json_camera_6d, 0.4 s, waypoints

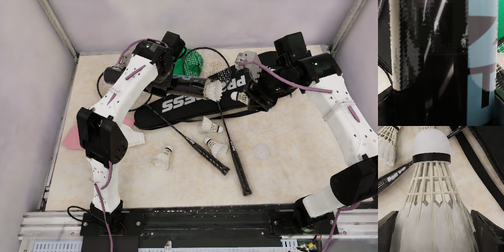R 190 -83 828, -56 13 82, 37 -85 38, 52. L -94 -145 945, -29 4 96, 25 -96 11, 63. Camera 953, -4 -48 -88
{"right": {"position": [0.190, -0.083, 0.828], "rotation": [-0.740, -0.515, -0.432, 0.366, -0.848, 0.384], "gripper": 0.052}, "left": {"position": [-0.094, -0.145, 0.945], "rotation": [-0.924, -0.268, -0.272, 0.246, -0.963, 0.111], "gripper": 0.063}}

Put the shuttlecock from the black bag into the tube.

{"right": {"position": [0.171, -0.084, 0.832], "rotation": [-0.736, -0.525, -0.428, 0.328, -0.829, 0.453], "gripper": 0.047}, "left": {"position": [-0.105, -0.137, 0.944], "rotation": [-0.905, -0.284, -0.317, 0.247, -0.957, 0.151], "gripper": 0.022}}
